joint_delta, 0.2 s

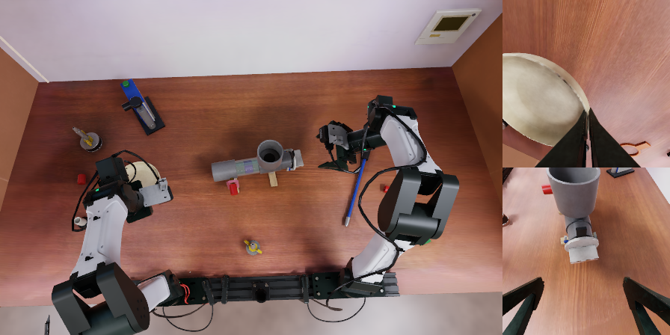R joints -12 113 87 -70 -47 -103, 367 -195 136, 7 74 -67, 100 -4 6, 91. L joints 18 81 48 -45 -1 90, 250 338 77, 19 8 -98, -92 -33 -21, 6. Camera 37 15 903, 35 0 -94, -4 -100 -1

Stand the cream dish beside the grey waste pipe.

R524583595419526402500 L409483482526533584494
